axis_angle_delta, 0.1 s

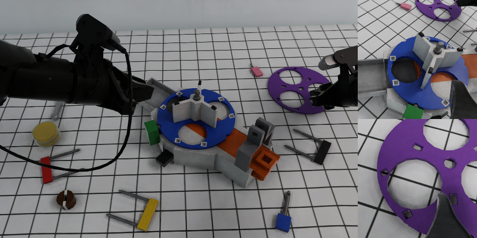R 524 -271 49, 67 24 -70, 33 -94 -1, 40. L 387 110 212, 43 -72 -55, -78 -60 17, 17. Camera 17 48 581, 64 1 -77, -1 -100 -2

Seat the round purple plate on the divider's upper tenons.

right position: 0.6 0.2 -0.5; rotation: 0.09 0.33 0.94 0.2; gripper: 4.0
left position: 0.1 0.0 0.2; rotation: -0.07 -0.88 0.46 0.4; gripper: 1.8
